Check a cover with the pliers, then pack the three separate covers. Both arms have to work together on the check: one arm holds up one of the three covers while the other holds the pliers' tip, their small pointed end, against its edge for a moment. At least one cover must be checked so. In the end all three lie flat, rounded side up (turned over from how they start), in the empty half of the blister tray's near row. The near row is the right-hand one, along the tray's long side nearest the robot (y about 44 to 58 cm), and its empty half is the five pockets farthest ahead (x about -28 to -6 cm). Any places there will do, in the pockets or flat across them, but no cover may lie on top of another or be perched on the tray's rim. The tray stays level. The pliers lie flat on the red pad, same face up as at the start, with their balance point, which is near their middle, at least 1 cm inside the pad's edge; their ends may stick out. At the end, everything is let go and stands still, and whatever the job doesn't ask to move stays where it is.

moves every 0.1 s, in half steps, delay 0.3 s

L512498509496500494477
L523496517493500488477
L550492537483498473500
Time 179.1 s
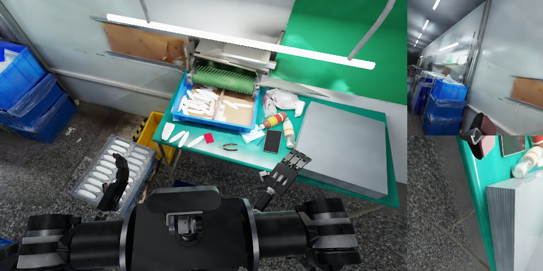C559 R608787364496536593600499504117e617781258 L368787355497562578506578438122e315754243

L575488552476498463500e567550485
L597486565471498450500e607572477
L614488572465498442500
L627486569465498440500
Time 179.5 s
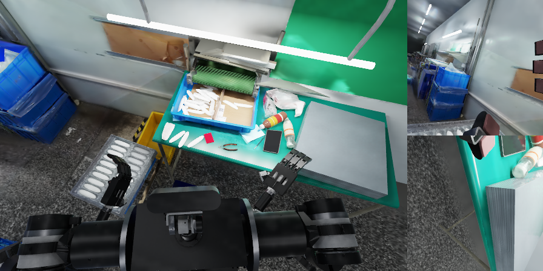C559 R608787364496536593600499504117e617781258 L379786363509571570519567429099e323760244

L647486572463498434500e541550678
L661484568465500440500e540540704
L655484558472504453500e565528670
L632492541478502463500
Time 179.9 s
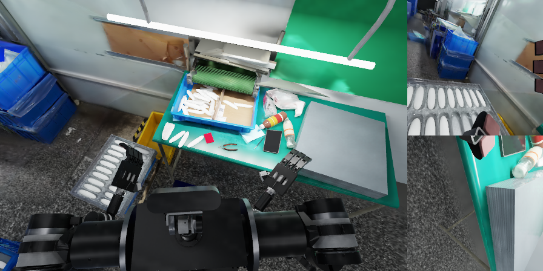C559 R608787364496536593600499504117e617781258 L397785374532577555541541418099e341772249

L621500530480500469500
L627504523482500469500
L627506519483498471500e582498576
L630508513485498473500e576488582
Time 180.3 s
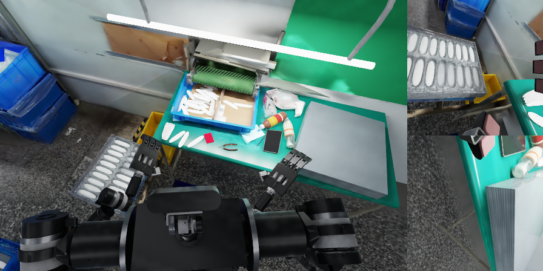C559 R608787364496536593600499504117e617781258 L432784385561571537549503413099e357778282

L625506516487500477500
L630510513483500475500
L630510513483500475500
L626510510485500475500e591480525
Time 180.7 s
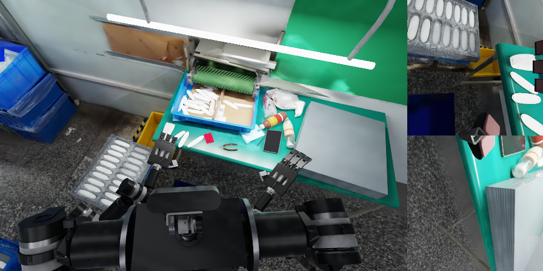C559 R608787364496536593600499504117e617781258 L460787389574560529548482414100e377778295

L626512512485500475500e589476525
L624508512485500477500
L624510512483500477500
L604510509487500479500
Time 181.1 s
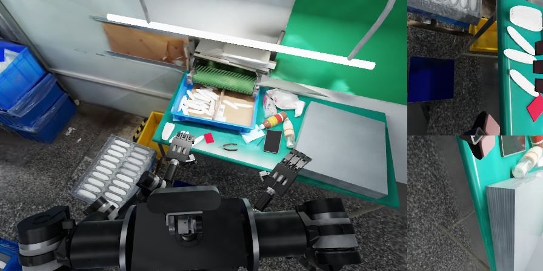C559 R608787364496536593600499504117e617781258 L488790391585547523543462418100e398774299

L582506506491500484500
L552504505492500492500e531476522
L530500504496500496500e515482525
L514500505
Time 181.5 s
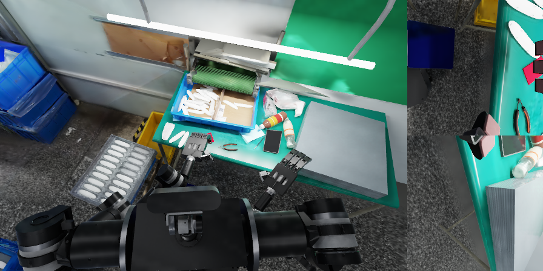C559 R608787364496536593600499504117e617781258 L511792393592535518536447423100e413769302

L504500502
hold
hold
L498508506502498492500
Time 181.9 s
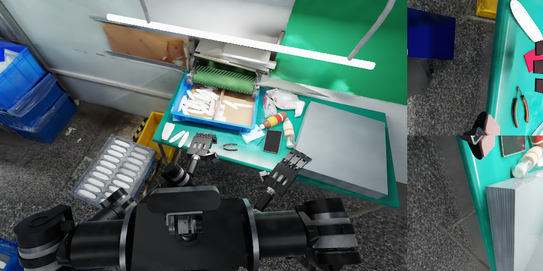C559 R608787364496536593600499504117e617781258 L515792394593533518534444424100e417766304

L497516512505498482500
L497522512505498482500
L495524514505496484500
L495526510503498486500e484506501
L496530506503500490500e484504505
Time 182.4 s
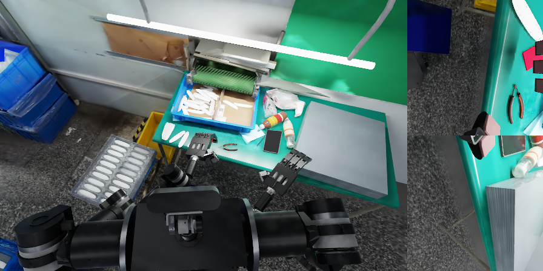C559 R608787364496536593600499504117e617781258 L516794396595522520529443423100e415768303

L496526506
L498526502
L496514508
L493504514
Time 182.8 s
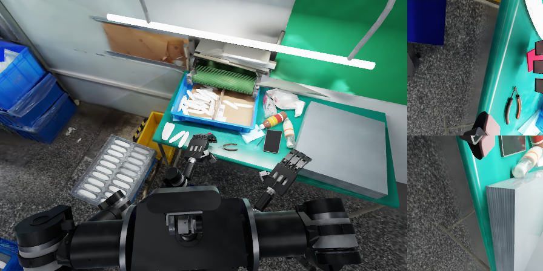C559 R608787364496536593600499504117e617781258 L515800398597514521525443422100e413769302

L489500519
L487500521
L487500519
L485500519
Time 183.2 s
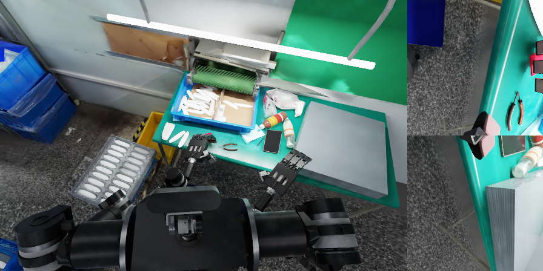C559 R608787364496536593600499504117e617781258 L514801400597514521525443422100e412769303

L485500517
L487500515e487496519
L494500508e491496516
L498500504
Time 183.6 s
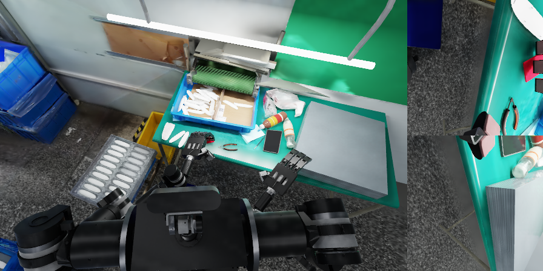C559 R608787364496536593600499504117e617781258 L511802404597514521525443422099e410768306

hold
hold
hold
L502490496
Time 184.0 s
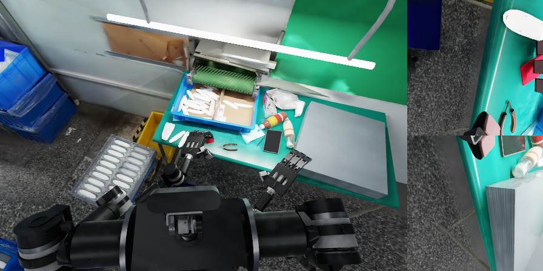C559 R608787364496536593600499504117e617781258 L510802405597514521525443422099e409768308

L506482492
L495480510498500502481
L481480527496502504481
L459482554491506510500
L442486575489510513500
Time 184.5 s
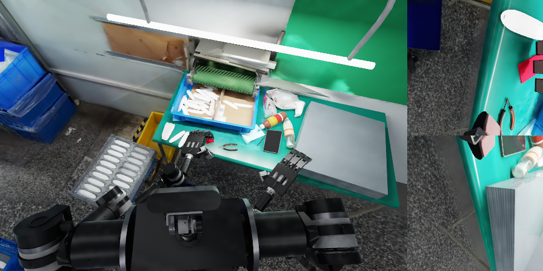C559 R608787364496536593600499504117e617781258 L510799405597516521526442423078e407767310

L440484583489510511500
L442486579491508514500
L455494560493506510500
L468500542496504508500
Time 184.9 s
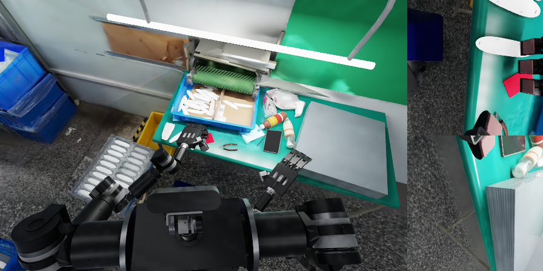C559 R608787364496536593600499504117e617781258 L500797418596526512526439425080e400760323

L483514523498502504500
L495520510
L498520500
L498512498
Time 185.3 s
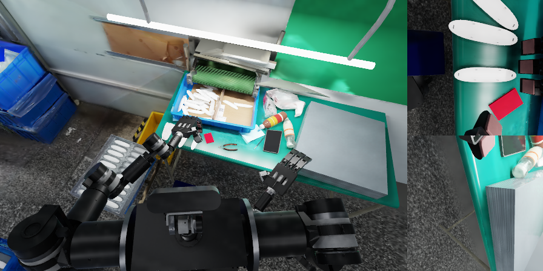C559 R608787364496536593600499504117e617781258 L493797428595531508527438426080e395752333

L498506498
Le509508490
L494502492e501514486
L489504483
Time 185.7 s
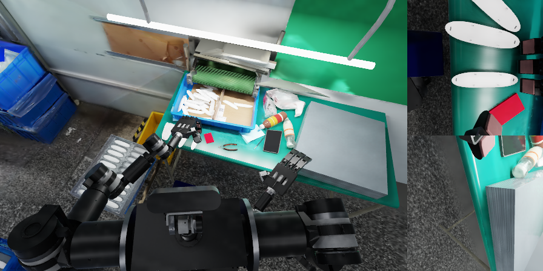C559 R608787364496536593600499504117e617781258 L492800428595531508527438426080e395753332

L485504481498500502495
L485504481498500502495
L491502490
L496502498
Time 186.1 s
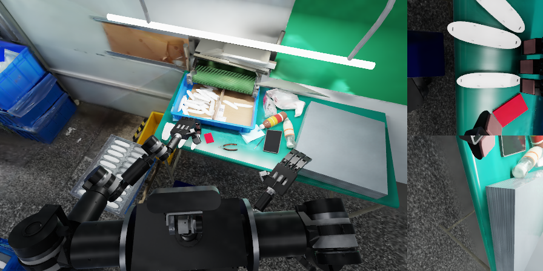C559 R608787364496536593600499504117e617781258 L490800425594532508528438427074e394755330

hold
hold
hold
L494502492500500500494
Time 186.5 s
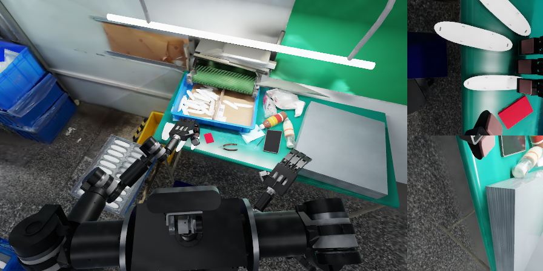C559 R608787364496536593600499504117e617781258 L489800424594532508527438427074e392757329

L489506481500500500494
L493504488
hold
hold
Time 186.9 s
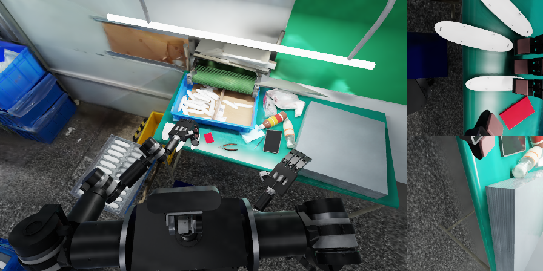C559 R608787364496536593600499504117e617781258 L488801422594532508527438427068e391757329

hold
hold
L504490506
L505478510
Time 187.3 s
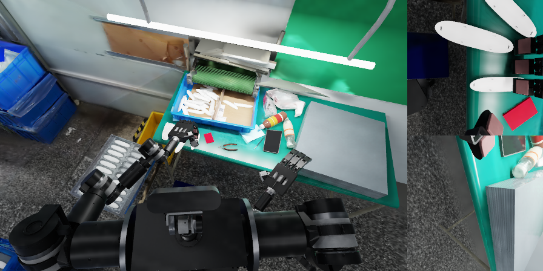C559 R608787364496536593600499504117e617781258 L488801422594532508527438427067e391758328

L511478517504502508513
L517486521507502516513
L523496523509504520500
L525508525511504523500
L521514521509504518500
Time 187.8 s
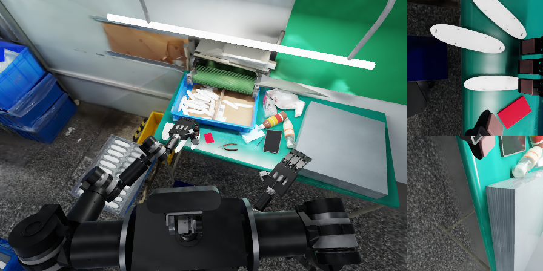C559 R608787364496536593600499504117e617781258 L490798425592538508531441425081e394754331

L517516515505504514500
L509520510504502508500e535498488
L504522502e523510481
L500518498
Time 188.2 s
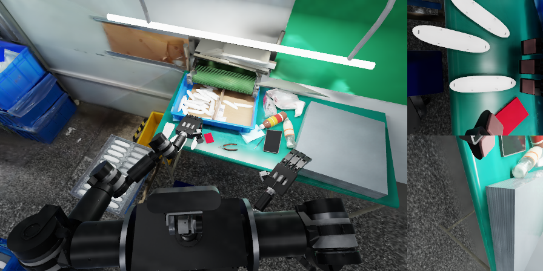C559 R608787364496536593600499504117e617781258 L494801430586551508537451421079e403750333

hold
hold
hold
L500504498
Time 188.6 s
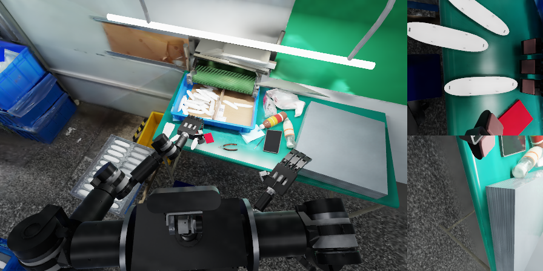C559 R608787364496536593600499504117e617781258 L494804430585552508537452420079e406750331

L500508496
L497506490
L493504482
L491504478500500500494
L489506475500500500494
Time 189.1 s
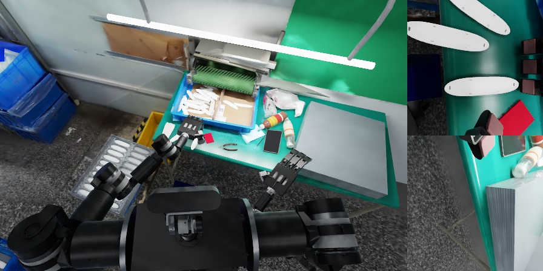C559 R608787364496536593600499504117e617781258 L494804429585551508537452420080e405751331

L493504486
hold
hold
hold
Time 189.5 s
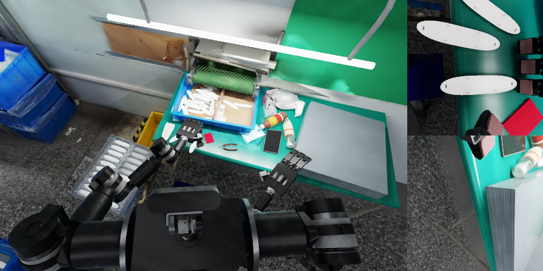C559 R608787364496536593600499504117e617781258 L493805425585551508536452420073e403754329

hold
L496502494
L495504488
L493504484498498500495
L491504482498498500495
L495502488
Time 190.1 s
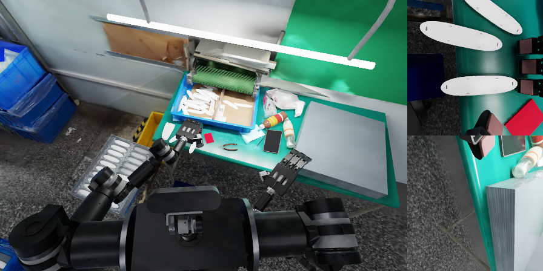C559 R608787364496536593600499504117e617781258 L492805424585551508537452420073e402755328

hold
hold
hold
hold
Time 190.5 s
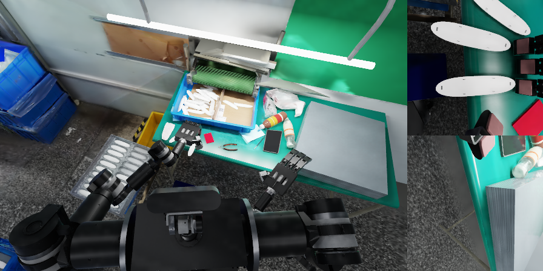C559 R608787364496536593600499504117e617781258 L491806421585551509537452421067e400757327

L504492506
L505482512
L500474498502498494534
L495470484505496490534
L488486463507494480510
L485496447510490470500
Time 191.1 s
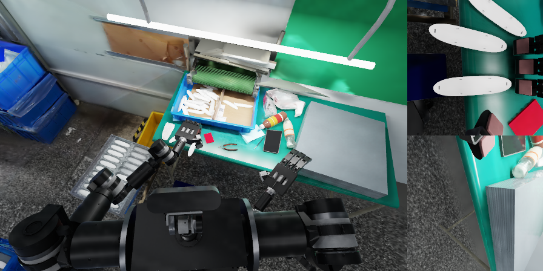C559 R608787364496536593600499504117e617781258 L491802422586550509537451421090e399759325

L486504451507490476500
L490506463505494482500
L491510474505496488500
L491518480503496490500
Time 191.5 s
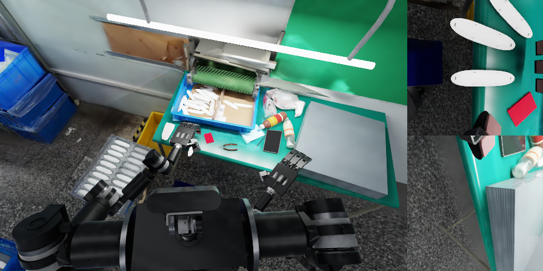C559 R608787364496536593600499504117e617781258 L489800413593533518533450420100e394768314

L497520490502498494500
L498524496
L494514506
L489504513
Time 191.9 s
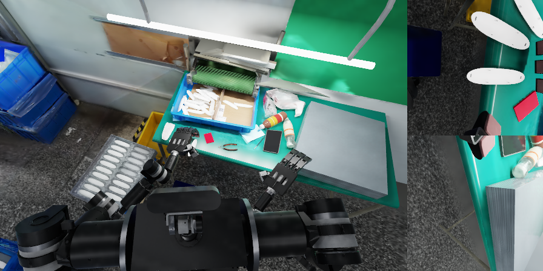C559 R608787364496536593600499504117e617781258 L487803409594525521532450420100e394773305

L487500519
L485500521
L483500521
L481500519
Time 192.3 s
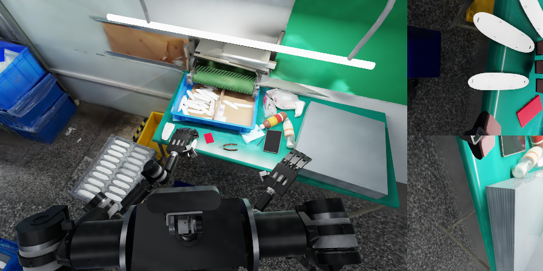C559 R608787364496536593600499504117e617781258 L486804411594525521531450420100e393773305

L481500515
L483498513
L492498508
hold
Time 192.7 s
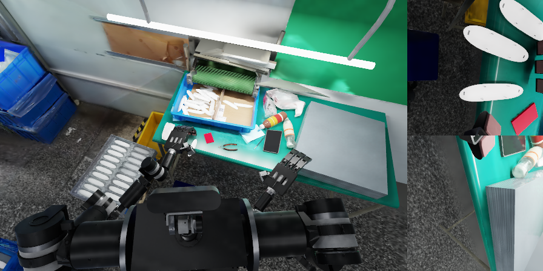C559 R608787364496536593600499504117e617781258 L482805415594525521531449420100e391772307

hold
hold
L504490498
L510480495
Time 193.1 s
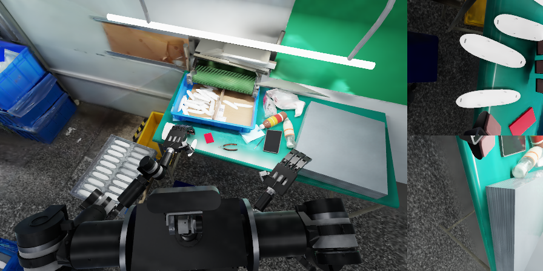C559 R608787364496536593600499504117e617781258 L480804416594525521532450420100e390772308

L508456496
L502438500
L499452522496500506480
L498472542493500512480
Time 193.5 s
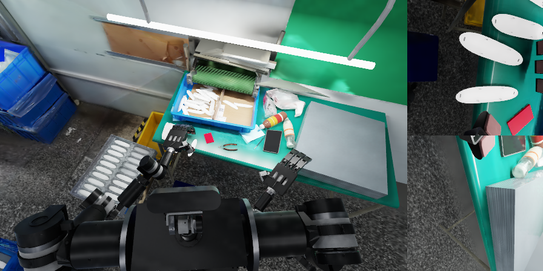C559 R608787364496536593600499504117e617781258 L482799415594526521532449420100e389771311

L499480562491498516500
L498488574487498519500
L499486560491500516500
L500488544495498512500
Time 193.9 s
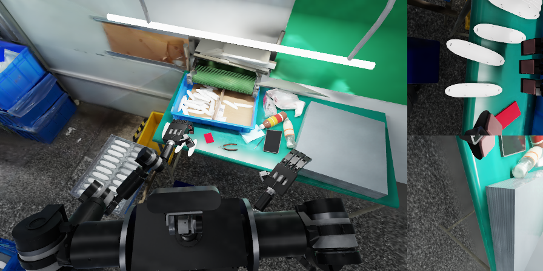C559 R608787364496536593600499504117e617781258 L481793423592535520537448423079e390764321

L500496530496498508500
L501494524496500506500
L499506512
L502518502
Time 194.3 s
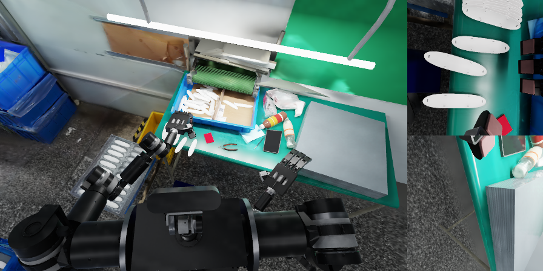C559 R608787364496536593600499504117e617781258 L481792434588545519543447426080e395753332

L500528500
L500530500
L500532498
L500532498
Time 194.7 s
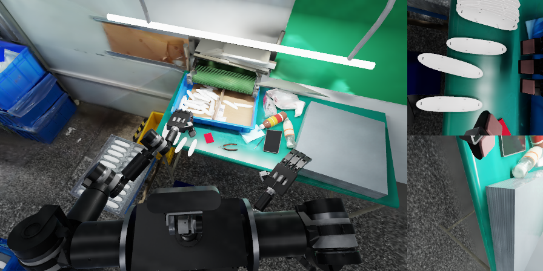C559 R608787364496536593600499504117e617781258 L481795436587546518543447427080e397751333

L500528498
L500522498
L500512500
hold
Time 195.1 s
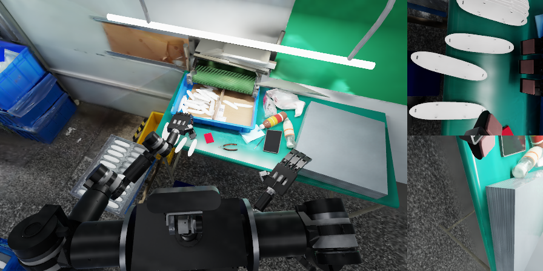C559 R608787364496536593600499504117e617781258 L481801435587546518543447427080e398752332

hold
hold
hold
L500504498
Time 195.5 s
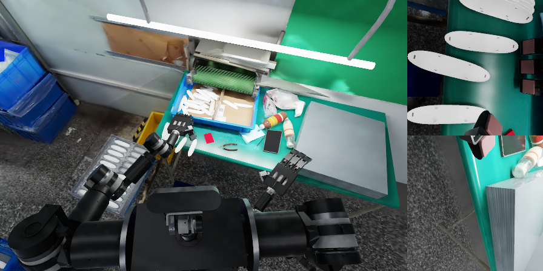C559 R608787364496536593600499504117e617781258 L480803435587546518543447427080e399753331

L500510496
L495508490
L491504482
L489504477500500500494
L487506477500500500494
L493504488
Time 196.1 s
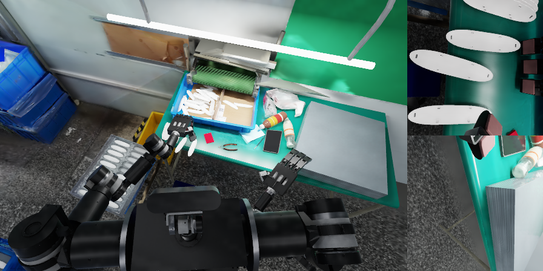C559 R608787364496536593600499504117e617781258 L480804433587546518543448427080e397755330

L498502496
hold
hold
hold
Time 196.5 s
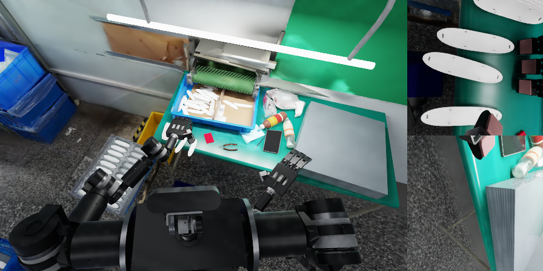C559 R608787364496536593600499504117e617781258 L479804430587546518543448426073e395757328

hold
L493502490500504500500
L485504477500510500500
L487504481500506500495
L493504488500500500495
